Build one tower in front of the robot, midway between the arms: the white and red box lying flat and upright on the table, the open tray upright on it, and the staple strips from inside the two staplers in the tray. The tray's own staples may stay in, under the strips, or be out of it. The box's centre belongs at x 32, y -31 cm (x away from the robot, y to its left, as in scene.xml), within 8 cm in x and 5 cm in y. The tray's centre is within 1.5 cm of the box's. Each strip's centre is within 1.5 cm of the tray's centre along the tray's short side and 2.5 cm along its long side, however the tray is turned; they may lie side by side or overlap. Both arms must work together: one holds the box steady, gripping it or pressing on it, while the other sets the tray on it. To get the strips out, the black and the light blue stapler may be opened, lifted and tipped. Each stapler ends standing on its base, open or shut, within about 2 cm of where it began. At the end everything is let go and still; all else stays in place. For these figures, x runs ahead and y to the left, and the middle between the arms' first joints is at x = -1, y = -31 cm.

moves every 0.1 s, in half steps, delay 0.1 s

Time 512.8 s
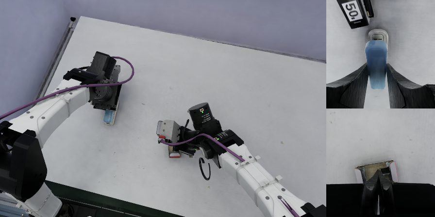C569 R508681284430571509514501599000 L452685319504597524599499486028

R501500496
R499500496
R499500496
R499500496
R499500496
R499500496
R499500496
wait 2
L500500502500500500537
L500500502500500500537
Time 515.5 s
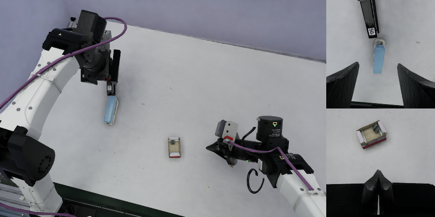C569 R541669279415541532540513591000 L452661338503596528600496500064

R562452483518510554500 L485552524473482506500
R530456486516502535500 L489556498478488505500
R505466487513496522500 L492556490484492503500
R491476488509494512500 L493538487490496502500
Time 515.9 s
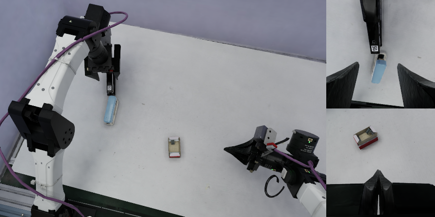C569 R551665279411521540544517588000 L451670342500598517600498508064

R489484488506496507500 L494526491495498503500
R491490488 L498508500
R493494487 L499504504
R493494487 L498504502
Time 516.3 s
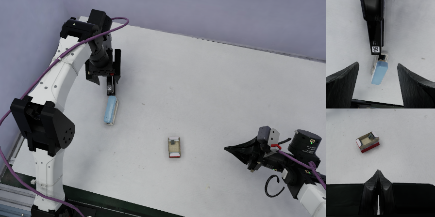C569 R550663279410518539542516589000 L450672340500599514600499508064

R493496487
R493496487
R493496487
R493496487
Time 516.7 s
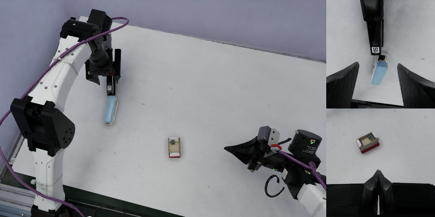C569 R550663279410518540542516589000 L451673341500599515600499508064

R493496487
R494496489
R495498495
R497500497 L498496500
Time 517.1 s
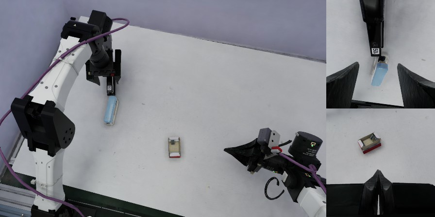C569 R550663277410517540542515589000 L451673340500599514600499508064

R498502498 L498496500
R498504498 L498496498
R498504498 L498496498
R498504498 L500496498
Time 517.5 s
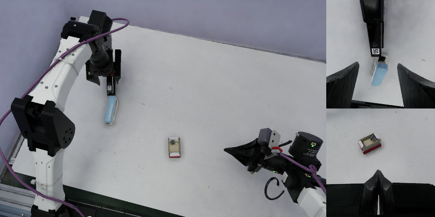C569 R550662277410517540542515589000 L450674340499599514600500508064

R498504498 L500494500
R498504498 L500492502
R498504498 L500492502
R498502498 L500492502
L500492502
L500492502
L500492502
L500492502
L498506500
L495520497
L493530497
L494526499502498500500
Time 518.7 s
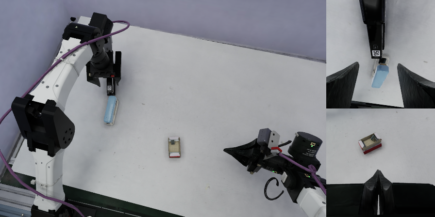C569 R550663277410517539542515590000 L450678339498599511600501509064

L496514511508498498500
L497508515510498498500
L497512513508498498500
L497512513507498496500
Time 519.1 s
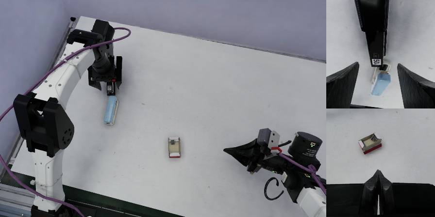C569 R550663277410517539542515590000 L450683339498599512600501509064

L497512513505500497500
L496516511
L498510509
L499508504
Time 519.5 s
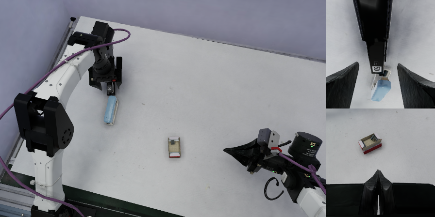C569 R550663277410517539542515590000 L449685341499599514600500509064

L500506500
L500504498
L500504498
L500504498
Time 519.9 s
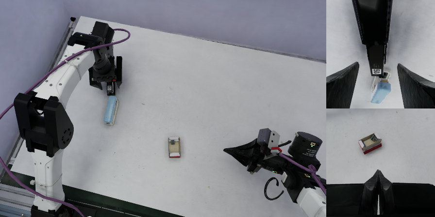C569 R550663277410517539542515590000 L449685341499599515600500509064

L500504498
L500504498
L500504498
L500504498
L500504498
L500504498
L499502496
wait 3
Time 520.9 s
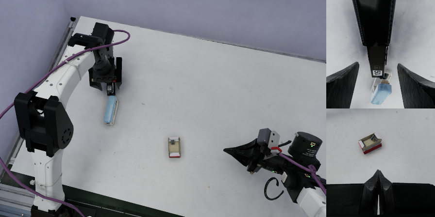C569 R550663277410517539542515590000 L449686341499599514600500510064

L500496502
L500496500
L500496500
L500496500
L500496500
L500496500
L500496500
L500496500
L500496500
L502496502502500500460
L502496502502500500460
L502494502502500500460
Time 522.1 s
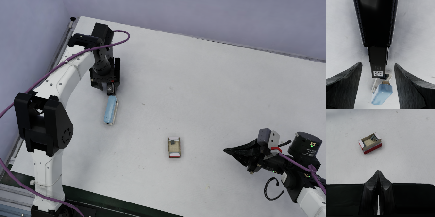C569 R550663277410517539542516590000 L449686341499599514600500509026

L502494502502500500474
L502494500502500500477
L502494502502500500477
L502494502502500500477
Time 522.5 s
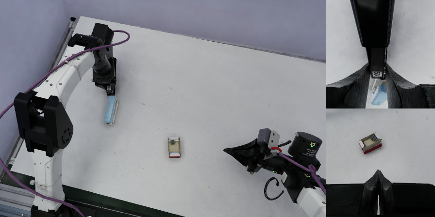C569 R550663277410517539542516590000 L449686341499599514600500509023

L502494502
L500494502
L502494500
L502494502
L500494500
L502494500
L483472506502512500490
L466452511500526500490
L431452523500552500490
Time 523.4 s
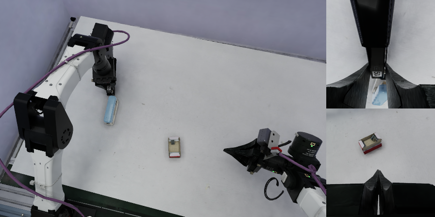C569 R550663277410517539542516590000 L447686341499599514600500506023

L405458535502574500490
L412494529500572500490
L431526513494564501490
L472546502492546502490
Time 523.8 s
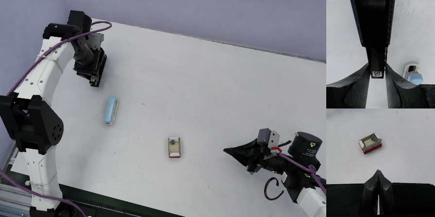C569 R550663277410517539542516590000 L432678346503598518598501480023

L504552499492532500490
L516544499493520497490
L517536503495512497490
L517530504497508497490
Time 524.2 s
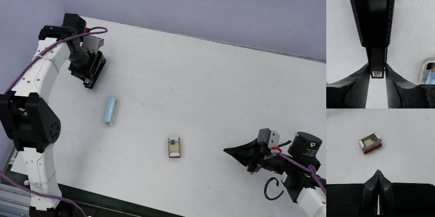C569 R550663277410517539542516590000 L430681346504599515595501468023

L517530503495506497490
L517530503495504497490
L517528503495504497490
L517528503495504497490
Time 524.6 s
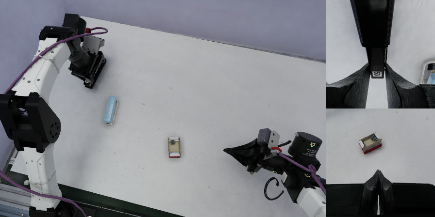C569 R550663277410517539542516590000 L430682346504599515595501467023

L517526503495504497490
L517526503
L517526503
L517524503
L517524503
L517524503
L517524503
L517524503
L517524503
L517524503
L517522503
L513512505
L509496506
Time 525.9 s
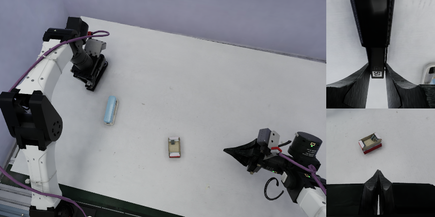C569 R550663277410517539542516590000 L430686345505599511594499467023

L508488509
L508488509
L506490509
L506490509
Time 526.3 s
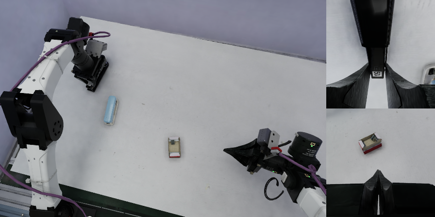C569 R550663277410517539542516590000 L431686345505599511594499467023

L506488509
L506488509
L506488509
L506488509
L506488509
L506494509
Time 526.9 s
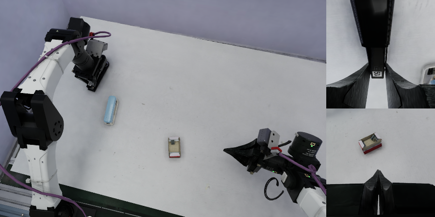C569 R550663277410517539542516590000 L431686345506599512594499466023

L503500505
L501506504
L501510506
L504514507
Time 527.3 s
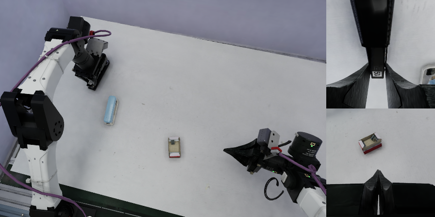C569 R550663277410517539542516590000 L432685346506599513594499466023

L503516505506500499490
L501514506511498496490
L500510502525498491490
L500508500534498487490
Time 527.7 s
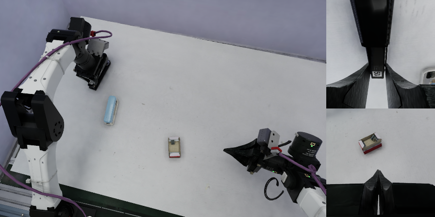C569 R550663277410517539542516590000 L432686347506598518594500466023

L500510500539500483490
L498510502541498481490
L497510505543498481490
L495512505545498480490
